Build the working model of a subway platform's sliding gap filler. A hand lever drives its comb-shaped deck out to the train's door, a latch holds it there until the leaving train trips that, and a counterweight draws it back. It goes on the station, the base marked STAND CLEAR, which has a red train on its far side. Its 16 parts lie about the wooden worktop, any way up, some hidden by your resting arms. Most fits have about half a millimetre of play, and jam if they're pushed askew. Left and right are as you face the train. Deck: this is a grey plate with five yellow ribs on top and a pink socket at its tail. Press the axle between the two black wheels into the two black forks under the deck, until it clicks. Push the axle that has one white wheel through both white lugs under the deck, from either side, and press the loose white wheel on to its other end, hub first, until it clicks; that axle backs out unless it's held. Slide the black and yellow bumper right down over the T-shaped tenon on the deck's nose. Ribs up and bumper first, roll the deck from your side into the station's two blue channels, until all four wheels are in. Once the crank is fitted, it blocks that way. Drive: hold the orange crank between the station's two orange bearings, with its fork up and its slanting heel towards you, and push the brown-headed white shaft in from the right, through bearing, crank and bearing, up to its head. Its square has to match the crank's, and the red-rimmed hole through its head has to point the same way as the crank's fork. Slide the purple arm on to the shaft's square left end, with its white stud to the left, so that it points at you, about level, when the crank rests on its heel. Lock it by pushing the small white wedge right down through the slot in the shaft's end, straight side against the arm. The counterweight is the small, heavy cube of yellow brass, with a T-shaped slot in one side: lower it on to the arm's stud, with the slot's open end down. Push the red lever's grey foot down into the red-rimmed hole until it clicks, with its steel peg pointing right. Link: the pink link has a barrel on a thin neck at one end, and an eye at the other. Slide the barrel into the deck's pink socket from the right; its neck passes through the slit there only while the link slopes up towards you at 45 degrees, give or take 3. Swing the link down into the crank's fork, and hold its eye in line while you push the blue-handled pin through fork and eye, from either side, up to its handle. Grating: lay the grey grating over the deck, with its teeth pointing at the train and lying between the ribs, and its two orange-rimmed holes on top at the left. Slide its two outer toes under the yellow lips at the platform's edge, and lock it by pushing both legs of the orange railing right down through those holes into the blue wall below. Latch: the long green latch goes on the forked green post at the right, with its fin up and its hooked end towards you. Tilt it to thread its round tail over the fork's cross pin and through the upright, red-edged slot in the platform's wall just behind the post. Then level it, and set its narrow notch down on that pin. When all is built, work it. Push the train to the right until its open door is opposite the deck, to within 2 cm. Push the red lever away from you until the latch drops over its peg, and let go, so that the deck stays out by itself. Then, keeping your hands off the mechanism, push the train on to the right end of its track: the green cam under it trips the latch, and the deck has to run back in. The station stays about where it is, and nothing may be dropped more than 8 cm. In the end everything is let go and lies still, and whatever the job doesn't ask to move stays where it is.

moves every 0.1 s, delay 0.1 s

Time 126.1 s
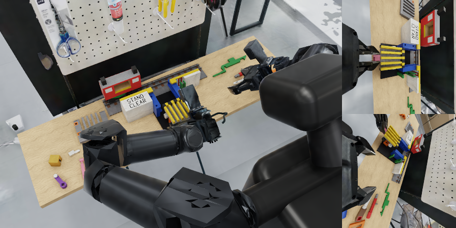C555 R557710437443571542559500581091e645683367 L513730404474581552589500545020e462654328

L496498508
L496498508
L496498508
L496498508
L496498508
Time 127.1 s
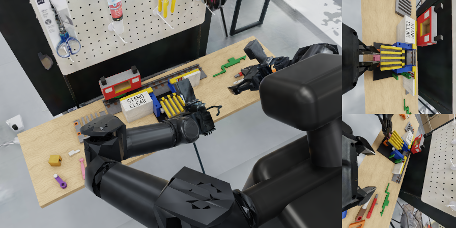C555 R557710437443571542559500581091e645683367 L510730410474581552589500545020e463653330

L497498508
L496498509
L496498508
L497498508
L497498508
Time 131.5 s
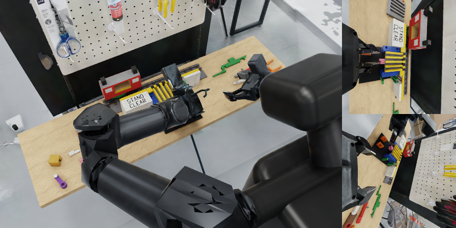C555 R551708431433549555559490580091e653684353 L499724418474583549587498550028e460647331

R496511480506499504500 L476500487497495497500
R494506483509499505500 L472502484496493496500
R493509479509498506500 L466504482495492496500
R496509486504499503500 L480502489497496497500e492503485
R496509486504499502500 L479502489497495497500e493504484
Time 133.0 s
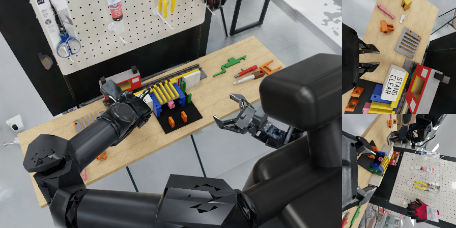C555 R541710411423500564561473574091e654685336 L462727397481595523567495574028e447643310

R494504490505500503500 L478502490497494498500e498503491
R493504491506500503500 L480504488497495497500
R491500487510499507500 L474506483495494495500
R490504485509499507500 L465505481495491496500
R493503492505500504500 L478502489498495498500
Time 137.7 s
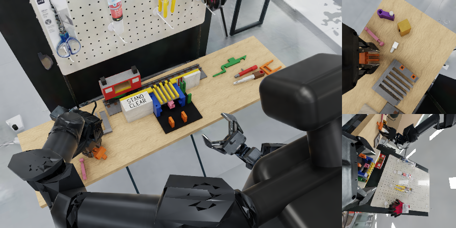C555 R532712396426460555567463564091e636693341 L431741383492600505547499588035e447645309

L500500500500501500464
L500499500500500500477
L500499501500500500477
L500499501500500500477
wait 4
R495497504500500500466 L500494500
R490494508500500500466 L501489501
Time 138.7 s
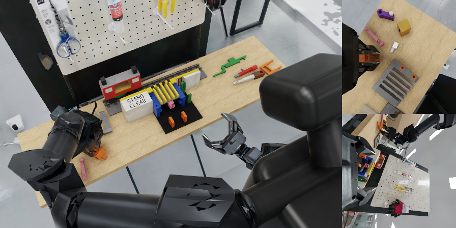C555 R531712396426461555567463564087e636693341 L432741382492600505548500588023e447644309

R486491510500499501475 L509481505502501500490
R484491510500499501492 L518476509504502500490
R490495506 L527479513506502500490
R496497501 L531484514507502501490
L534487512506503501490
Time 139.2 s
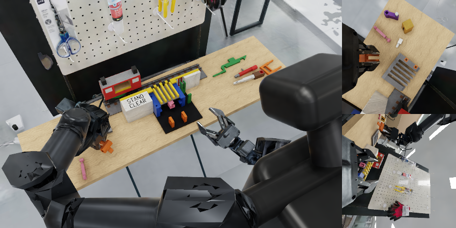C555 R526709400426460554567464565057e633693344 L440732386491599510549495587023e445642305

Re503499507 L521493505503502500490
Re503498508 L521493506503502500490
L526491509505502500490
L535489512506504500490
L522493507504502500490e502508497
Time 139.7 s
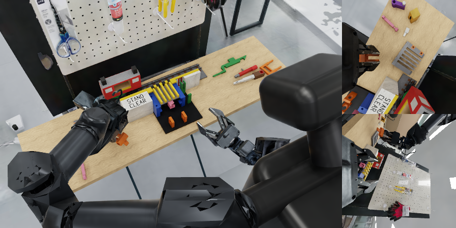C555 R526709400426460554567464565057e634693345 L454727391491598519553489584023e445642303

L523493508504502500490e503509498
L529492510505502500490
L537490512506503500490
L524493508504502500490
L524493507504503500490
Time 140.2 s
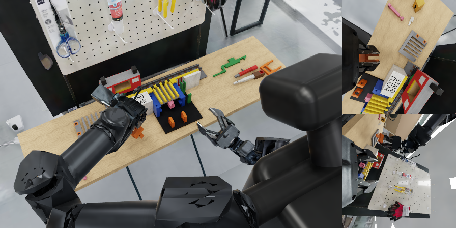C555 R526709400426460554567464565057e634693346 L467723396491596527556483581023e446645303

Re502499506 L528490510505502500490
Re502499506 L536489512505503499490
L524493508504502500490
L524493508504502500490
L529491510505503501490
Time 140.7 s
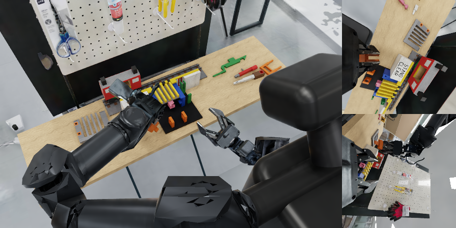C555 R526709400426460554567464565057e634693347 L480719400491593535559477577023e447648306

L536489512506504500490e509514510
L524494507503502500490e507512506
L524494507503501499490
L529490511505502500490
L536489512506503500490
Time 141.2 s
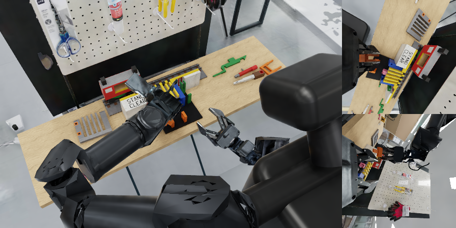C555 R526709400426460554567464565057e634693347 L493714405492590542562472573023e451652310

L525493507504502500490
L522495505503502500490
L521494507504502500490
L523494506503503499490
L517496504502502500490
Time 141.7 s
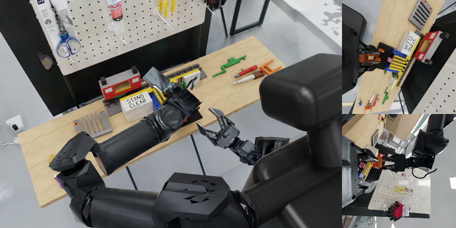C555 R526709400426460554567464565057e634693347 L506710410493587549565467568023e455655316

Re501499505 L513496504502501500490
Re502499506 L511497503
L508497503502500500490
L507498503
L508499501501501500490
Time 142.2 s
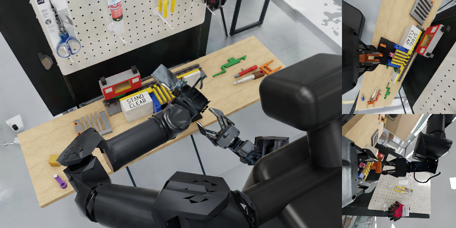C555 R526709400426460554567464565057e635692348 L511708412494585552566465566023e457656319

L508499502
L507498502501501500490
L505498502
L502499501
hold
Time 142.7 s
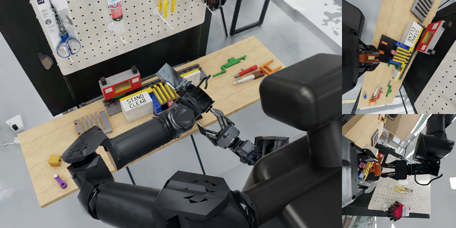C555 R526709400426460554567464565057e634692349 L514707412494585553567464564023e458657321

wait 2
R495498504
R489496507501500501500
R491497505
R492496504
R492496504
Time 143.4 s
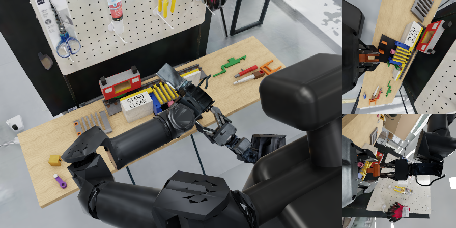C555 R524708402426459554567464564057e632693350 L514707413494584553567464564023e458657321

R491496505
R492496504
R493497503
R494497503
R494497503
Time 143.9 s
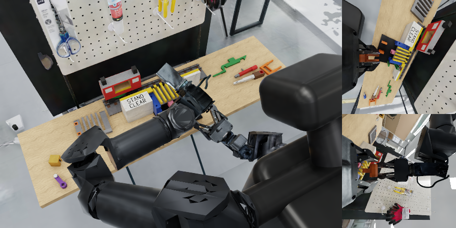C555 R520706404426459554567464564057e630693351 L514707413494584553567464564023e458657321

R494498503
R496499502e498499507
R498500500e500499506
hold
hold
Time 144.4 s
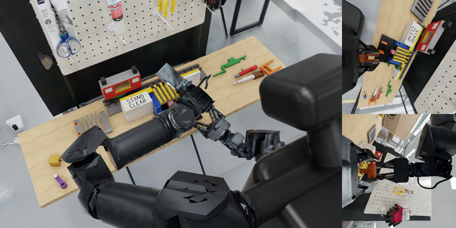C555 R519705405426459554567464565057e629693353 L514707413494584553567464564023e458657321

hold
R500500500500500500460
R500500500500500500460
R500500500500500500460
R500500500500500500460
